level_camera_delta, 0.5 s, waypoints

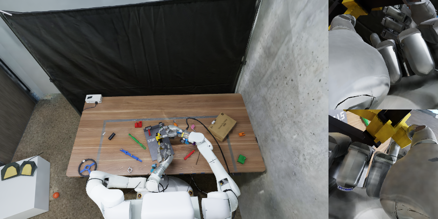R -49 1190 589, -89 24 -39, 25 -46 -85, 21, tips -39 -150 230, -39 -181 233, -13 -144 130, 6 -146 130, 25 -150 123. L -31 1249 542, -29 -25 92, 96 -6 29, 34, tips -37 141 236, -37 182 235, -12 143 138, 9 144 134, 28 149 125. Camera 1391, -1 83 56, 100 2 0

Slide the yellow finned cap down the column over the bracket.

R501500499500501500479t500501500i500500500 L494516495497499503503t500500500i500500500
